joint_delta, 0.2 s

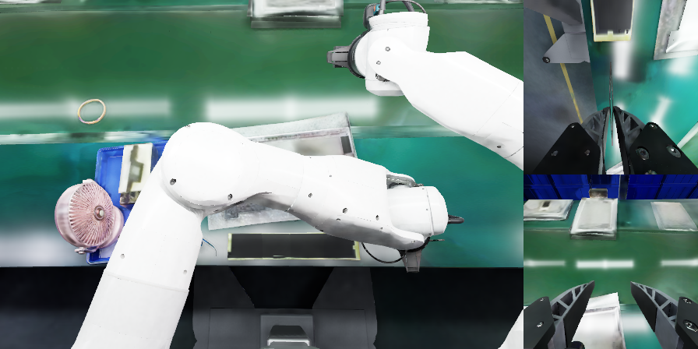R joints 1 -49 -1 -90 131 30 -61, 601 -152 257, 64 0 -77, 0 -100 0, 56. L joints -2 -105 24 -84 77 -46 -9, 245 -264 99, 0 -34 -94, 100 -1 0, 6. Camera 125 11 832, 35 6 -93, 1 -100 -6

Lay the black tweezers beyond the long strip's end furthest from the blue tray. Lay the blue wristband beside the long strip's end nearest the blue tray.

R500500500500500500500501 L514496512509513510504494
